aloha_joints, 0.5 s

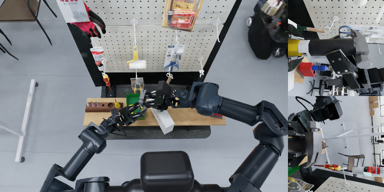R joints -88 -46 85 -117 -89 30 6, 432 61 435, 21 87 -45, 97 -25 -2, 30. L joints -1 48 -23 -123 44 9 -23, 431 67 351, 49 -87 0, -87 -49 1, 30. Camera 15 48 1322, 44 1 -90, -1 -100 -2
[-0.019, 0.831, -0.397, -2.142, 0.765, 0.149, -0.395, 0.28, -1.534, -0.811, 1.486, -2.040, -1.547, 0.518, 0.113, 0.28]

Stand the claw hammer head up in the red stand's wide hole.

[0.016, 0.769, -0.458, -1.988, 0.668, 0.035, -0.453, 0.00, -1.537, -0.811, 1.480, -2.040, -1.548, 0.515, 0.112, 0.00]
